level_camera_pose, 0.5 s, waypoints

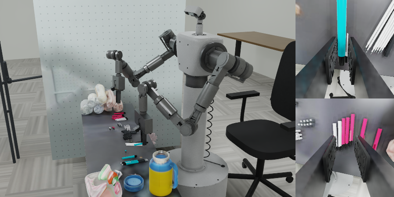R -202 741 1975, -3 98 -19, -35 17 92, 23. L -23 819 1532, 1 100 0, -37 1 93, 13. Camera 866, 0 34 94, 100 0 0
R449685744497598481465517592023 L494705633501600500463501593013

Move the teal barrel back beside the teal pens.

R449685744497598481465517592022 L489704630502600500465501594010
